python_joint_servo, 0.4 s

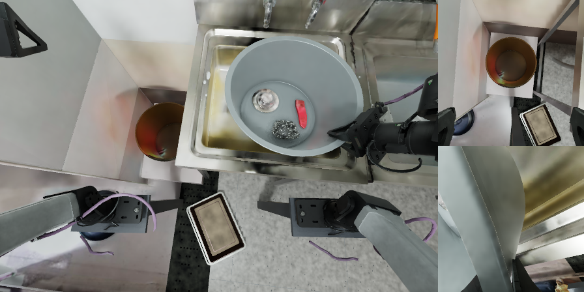R joints -15 55 40 -61 -27 35, 187 -280 287, 32 39 -87, -65 -57 -50, 12. L joints 14 75 91 -78 7 10, 280 357 462, 48 -1 -88, 2 -100 2, 90. Camera 38 -4 712, 27 1 -96, 2 -100 -1
right.servo_j([-0.269, 0.964, 0.691, -1.064, -0.476, 0.619])
right.gripper.move(0.012)
left.servo_j([0.237, 1.305, 1.583, -1.358, 0.122, 0.179])
left.gripper.move(0.090)

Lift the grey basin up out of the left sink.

right.servo_j([-0.135, 1.188, 0.566, -0.634, -0.382, 0.804])
right.gripper.move(0.000)
